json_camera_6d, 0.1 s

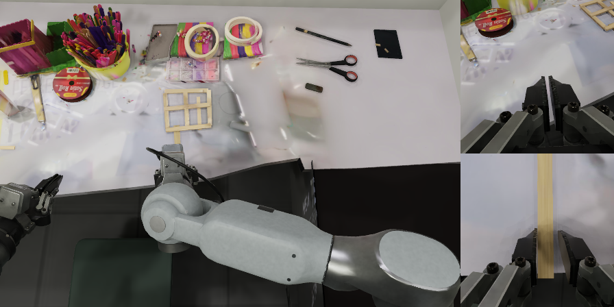R -122 33 871, -7 -18 98, 99 -9 6, 23. L -352 51 741, 17 -53 83, 97 25 -4, 3. Camera 854, 4 -31 -95
{"right": {"position": [-0.122, 0.033, 0.871], "rotation": [-0.076, -0.979, -0.189, 0.994, -0.088, 0.059], "gripper": 0.023}, "left": {"position": [-0.352, 0.051, 0.741], "rotation": [0.185, -0.808, -0.559, 0.967, 0.251, -0.042], "gripper": 0.003}}

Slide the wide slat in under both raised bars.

{"right": {"position": [-0.123, 0.030, 0.862], "rotation": [-0.066, -0.954, -0.291, 0.994, -0.087, 0.059], "gripper": 0.024}, "left": {"position": [-0.352, 0.051, 0.741], "rotation": [0.184, -0.808, -0.560, 0.967, 0.251, -0.043], "gripper": 0.003}}
